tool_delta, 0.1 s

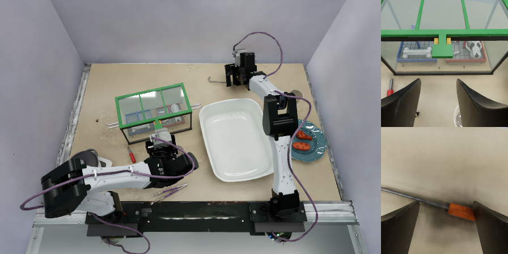R 220 949 773, -14 67 73, 98 0 19, 78. L -114 826 389, -27 18 95, 96 1 28, 50. Camera 976, 0 88 47, 100 0 0

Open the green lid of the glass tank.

R456499486497487503501 L526504498502513499501
